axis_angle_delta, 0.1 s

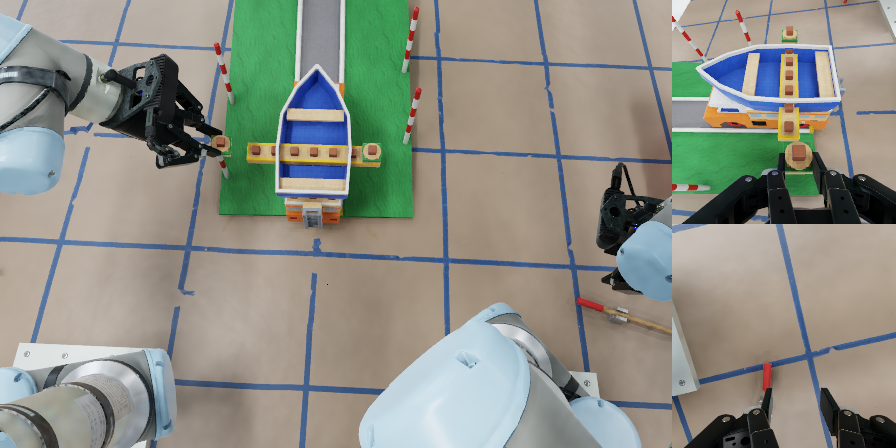R 278 -491 116, 2 0 -100, 97 -25 2, 50. L 412 161 219, 14 -59 -79, -99 -4 -14, 31. Camera -4 -44 900, 39 1 -92, 5 -100 1

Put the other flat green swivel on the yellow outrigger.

right position: -1.5 -1.6 -0.9; rotation: 0.05 0.61 -0.79 0.9; gripper: 5.0
left position: 0.4 -1.8 0.2; rotation: -0.95 -0.11 -0.30 3.4; gripper: 0.0
